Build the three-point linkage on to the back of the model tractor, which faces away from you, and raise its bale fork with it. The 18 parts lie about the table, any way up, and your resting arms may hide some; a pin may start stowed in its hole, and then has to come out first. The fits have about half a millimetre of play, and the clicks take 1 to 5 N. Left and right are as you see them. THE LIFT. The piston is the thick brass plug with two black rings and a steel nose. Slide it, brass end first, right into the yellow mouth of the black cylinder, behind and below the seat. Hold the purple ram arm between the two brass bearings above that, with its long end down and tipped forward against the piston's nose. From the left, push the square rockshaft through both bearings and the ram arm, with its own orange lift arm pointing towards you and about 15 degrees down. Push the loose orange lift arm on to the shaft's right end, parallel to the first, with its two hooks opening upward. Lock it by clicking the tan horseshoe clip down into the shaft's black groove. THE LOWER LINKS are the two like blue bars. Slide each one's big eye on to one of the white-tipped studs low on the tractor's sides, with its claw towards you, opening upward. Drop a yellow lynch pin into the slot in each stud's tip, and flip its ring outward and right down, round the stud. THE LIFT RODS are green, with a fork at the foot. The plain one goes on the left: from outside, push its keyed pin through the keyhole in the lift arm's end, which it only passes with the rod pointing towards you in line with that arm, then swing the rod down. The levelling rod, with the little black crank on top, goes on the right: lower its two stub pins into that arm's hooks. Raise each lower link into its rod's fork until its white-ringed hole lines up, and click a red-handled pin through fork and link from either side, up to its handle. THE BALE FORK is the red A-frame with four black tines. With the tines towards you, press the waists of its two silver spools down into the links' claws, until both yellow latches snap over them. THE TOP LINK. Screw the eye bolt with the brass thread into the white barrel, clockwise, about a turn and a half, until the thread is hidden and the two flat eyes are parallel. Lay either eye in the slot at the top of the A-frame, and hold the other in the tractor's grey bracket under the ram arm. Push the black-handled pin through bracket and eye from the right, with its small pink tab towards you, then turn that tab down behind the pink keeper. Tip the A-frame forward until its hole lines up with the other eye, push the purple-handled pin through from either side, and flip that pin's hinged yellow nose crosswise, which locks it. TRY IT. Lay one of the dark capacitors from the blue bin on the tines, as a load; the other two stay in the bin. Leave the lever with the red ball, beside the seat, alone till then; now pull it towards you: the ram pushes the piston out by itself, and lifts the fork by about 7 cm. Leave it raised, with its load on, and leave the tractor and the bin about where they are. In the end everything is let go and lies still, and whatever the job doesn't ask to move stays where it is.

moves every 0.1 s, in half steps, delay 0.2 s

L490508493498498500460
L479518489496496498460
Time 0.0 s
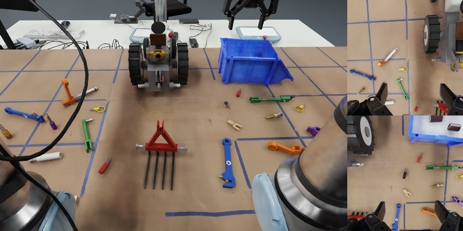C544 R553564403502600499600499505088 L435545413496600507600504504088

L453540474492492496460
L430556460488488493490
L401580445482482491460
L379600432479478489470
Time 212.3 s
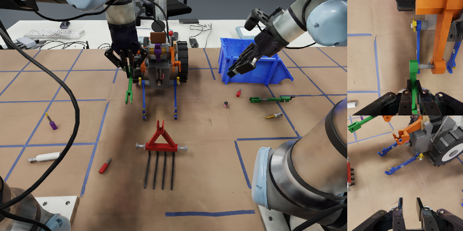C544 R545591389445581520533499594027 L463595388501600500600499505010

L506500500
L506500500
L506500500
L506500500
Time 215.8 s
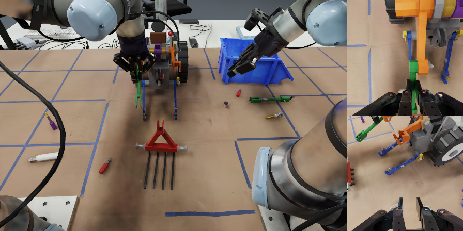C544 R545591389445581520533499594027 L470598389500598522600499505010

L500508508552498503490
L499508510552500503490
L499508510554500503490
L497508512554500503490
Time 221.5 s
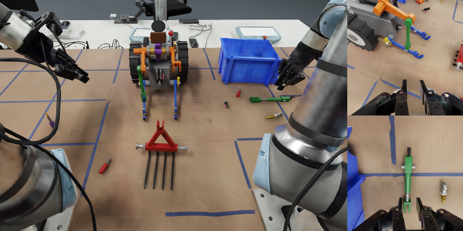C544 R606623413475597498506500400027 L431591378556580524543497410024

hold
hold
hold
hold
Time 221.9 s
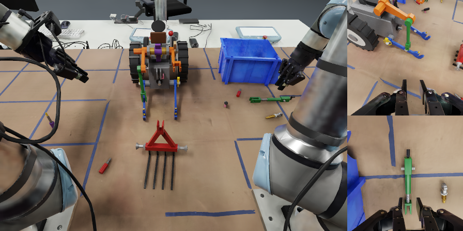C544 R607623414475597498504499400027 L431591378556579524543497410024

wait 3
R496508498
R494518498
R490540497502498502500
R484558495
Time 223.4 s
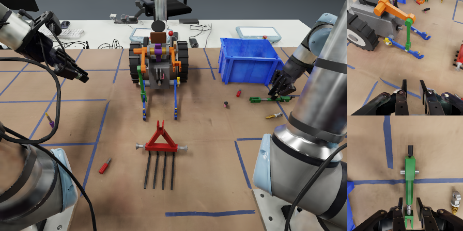C544 R603637413474597499505501400027 L431591378556579524543497410024

R496508500500500500474
R498502500500500500474
R500500498500500500474
hold
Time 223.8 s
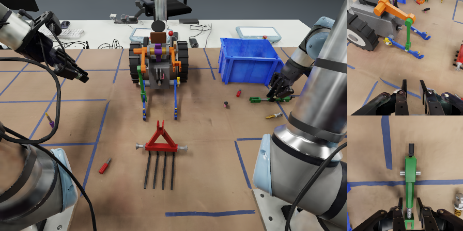C544 R603638413474597499505501400027 L431591378556579524543497410024

R500500498500500500481
R500500498500500500487
R500500498500500500487
R500500498500500500487
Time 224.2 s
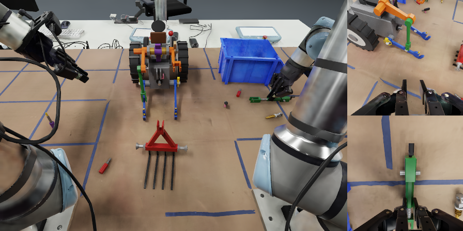C544 R603638413474597499505501400013 L431591378556579524543497410024

R500492498
R500484498
R496466498
R494448498504498500490
R472430495514490499490
R452418490524482497490
R413416479540468494490
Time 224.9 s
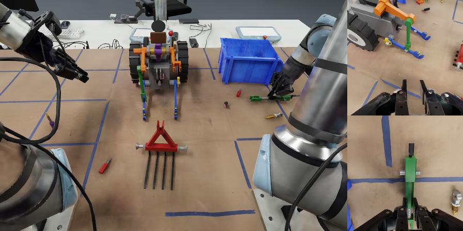C544 R602635413474597500506501400013 L431591378556579524543497410024

R381418474555456491490
R350424466569446486490
R328428461579438482490
R316430456583436476490
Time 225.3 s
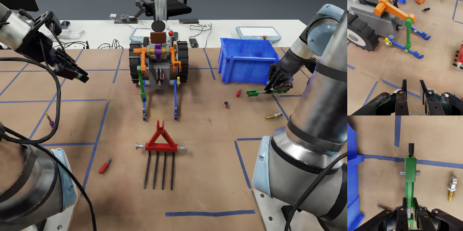C544 R593626411476596511517515403013 L431591378556579524543497410024

R308430452586434470490
R304434448586434462490
R303434446586436456490
R303440440587440448490
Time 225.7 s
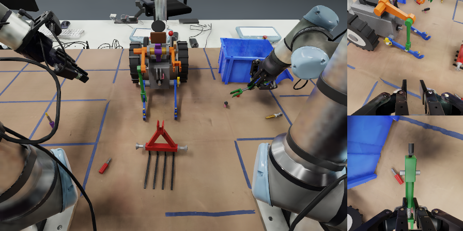C544 R572618407478590537544543421013 L431591378556579524543497410024

R301444436587444444490
R301450430585448438490
R300456424585452436490
R302460420584458430490
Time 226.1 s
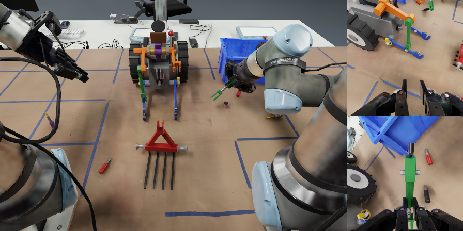C544 R548611401483577562571553454013 L431591378556579524543497410024

R302462418582462426490
R315464430578468426490
R329466445574474426490
R363470469564482433490
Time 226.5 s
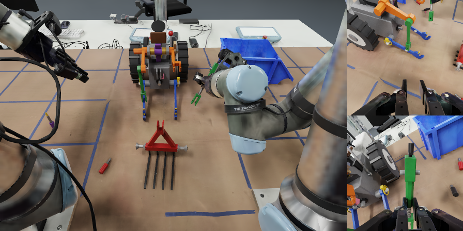C544 R521606392489552585593535490013 L431591378556579524543497410024

R392476488555488441490
R430484504540492456490
R457488516530496467490
R477494515517498481490
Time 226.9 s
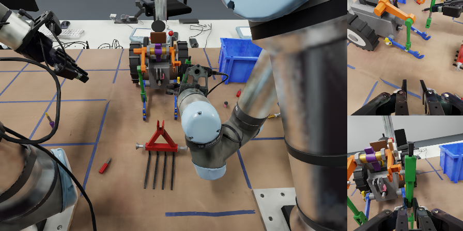C544 R505602389494530595600509504013 L431591378556579524543497410024

R487496511511500489490
R494498508504500494490
R498500504
hold
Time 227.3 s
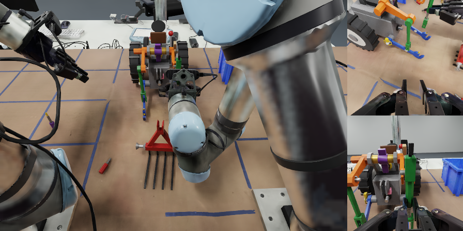C544 R502601390495524597600501505013 L431591378556579524543497410024

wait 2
R500500502
R500500504
R500500506
R500500508
R500500506
R500500506
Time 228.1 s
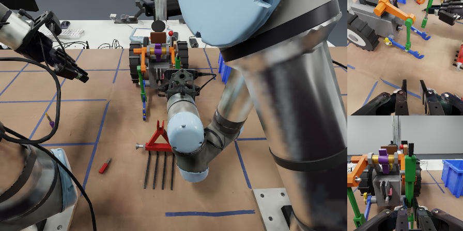C544 R502601391495524597600500505013 L431591378556579524543497410024

R500500508
R502500508
R502500508
R502500508
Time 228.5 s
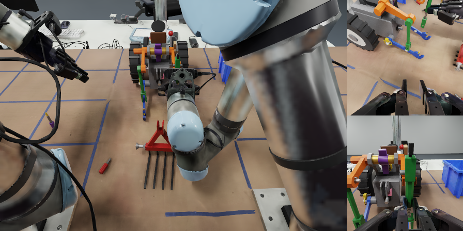C544 R502601392495524597600500505013 L431591378556579524543497410024

R500500508
R500500508
R500500508
R500500508
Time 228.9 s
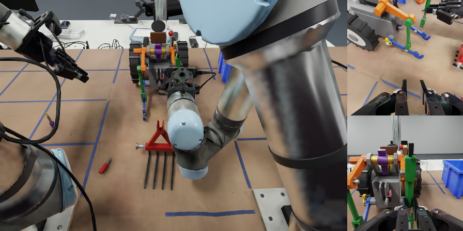C544 R502601393495524597600500505013 L431591378556579524543497410024

R500500508
R500500508
R500500508
R502500508
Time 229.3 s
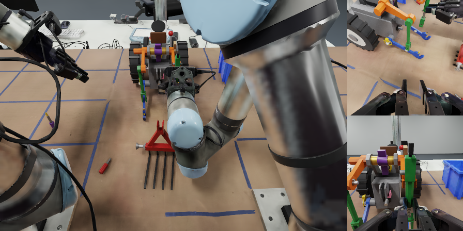C544 R502601393495524597600500505013 L431591378556579524543497410024

R502502508
R502502508
R500502508
R500500508
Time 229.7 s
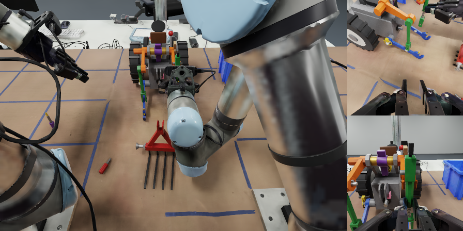C544 R502601394495524597600500505013 L431591378556579524543497410024

R500500508
R500500508
R500502508
R500502508
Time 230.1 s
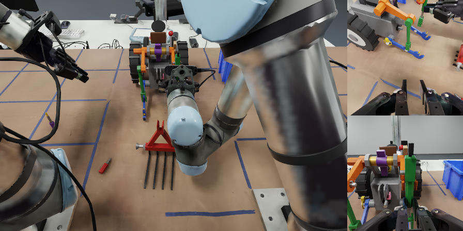C544 R502601395495524597600500505013 L431591378556579524543497410024

R500502506
R500504506
R500504506
R500504504
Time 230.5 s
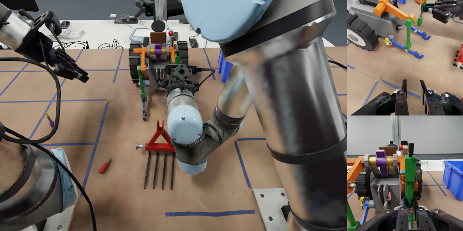C544 R502601396495524597600500505013 L431591378556579524543497410024

R500506504
R500506502
R502506502
R502506502
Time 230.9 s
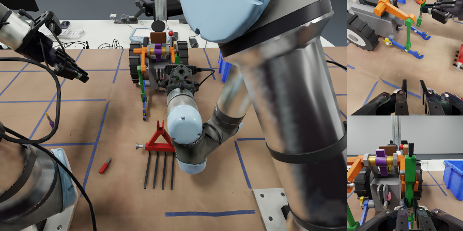C544 R502601397495524597600500505013 L431591378556579524543497410024

R502506502
R500506502
R500506502
R500506502
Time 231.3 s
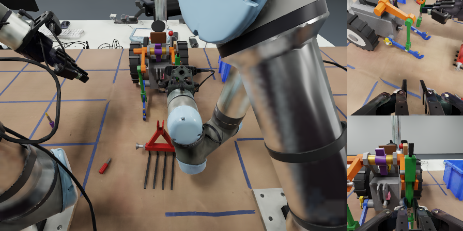C544 R502602397495524597600500505013 L431591378556579524543497410024

R500506502
R500506502
R500506502
R500506502
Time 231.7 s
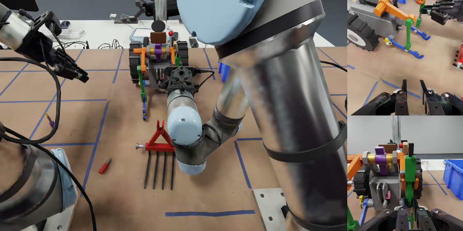C544 R502603397495524597600500505013 L431591378556579524543497410024

R500506502
R500506502
R500506502
R500506502
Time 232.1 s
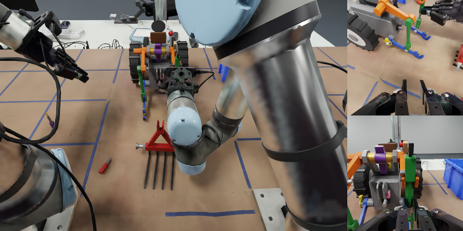C544 R502604397495524597600500505013 L431591378556579524543497410024

R500506502
R500506502
R502506502
R502506502
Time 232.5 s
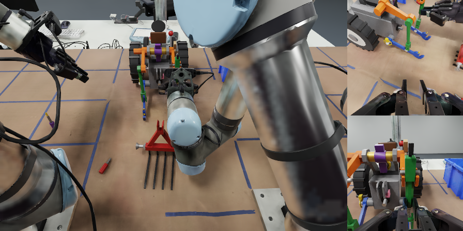C544 R502604398495524597600500505013 L431591378556579524543497410024

R502506502
R500508502
R500508502
R500508502
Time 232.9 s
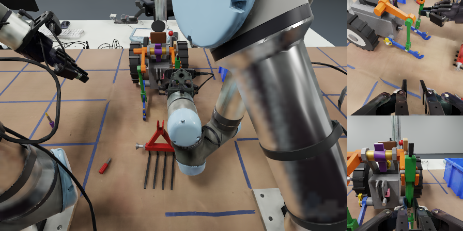C544 R502605398495524597600500505013 L431591378556579524543497410024

R500506504
R500506504
R500508504
R500508502
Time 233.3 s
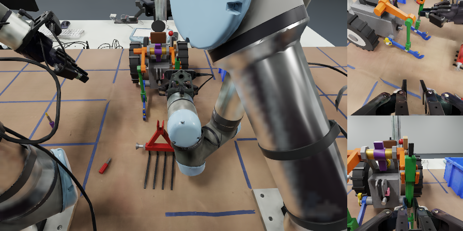C544 R502606398495524597600500505013 L431591378556579524543497410024

R500508502
R500506502
R500506502
R500506502
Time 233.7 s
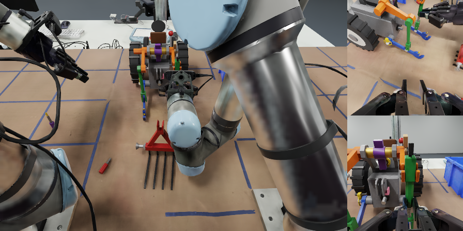C544 R502607398495524597600500505013 L431591378556579524543497410024

R500504502
hold
hold
hold
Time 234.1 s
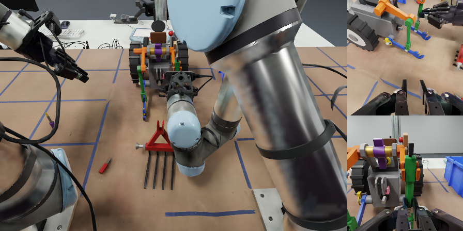C544 R502608398495524597600500505013 L431591378556579524543497410024

hold
R502500500500498498514
R502500500500498498514
R502500500500498498514
R500502498500500500514
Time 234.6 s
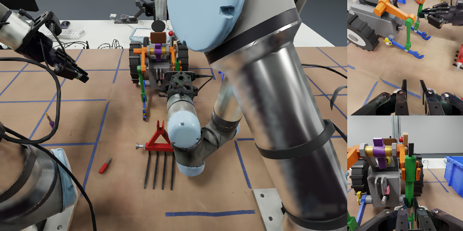C544 R502608399495524597600500505013 L431591378556579524543497410024

R500500498500500500514
hold
hold
hold
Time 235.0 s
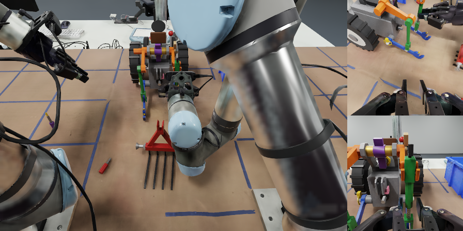C544 R502608399495524597600499506027 L431591378556579524543497410024

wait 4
R500498494
R501496488
R498490470496500500500
R492484456494500502500
R473470435482502505500
R456458420472504509500
R427456406453508512495
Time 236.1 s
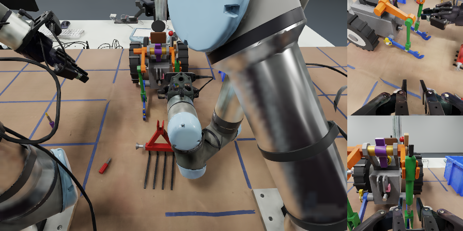C544 R501607395495525597600499506027 L431591378556579524543497410024

R405458395439510515495
R390478382425514516495
R381498370415516518490
R373526357409520519500
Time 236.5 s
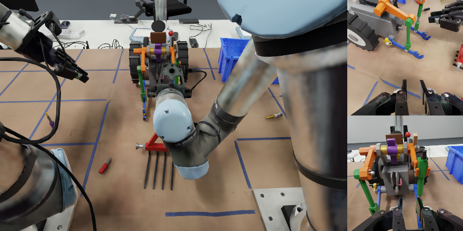C544 R493603386495541591600505503026 L431591378556579524543497410024

R368548343401524519500
R365566331397528517500
R363576323393532515504
R365580321393534511505
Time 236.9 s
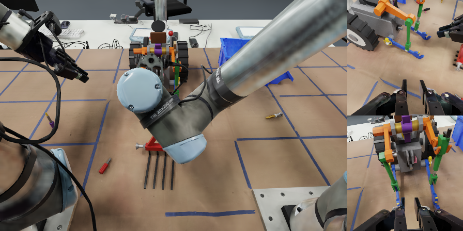C544 R479605372496567574599511495019 L431591378556579524543497410024

R371580325398534507505
R384572344408532503505
R393568360416528502500
R416554390434522501500
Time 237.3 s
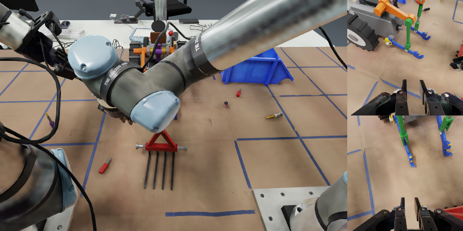C544 R463615352499592539597511478022 L431591378556579524543497410024

R432542414448518499500
R455526444466512500500
R472516466480508501500
R485508483490504499500
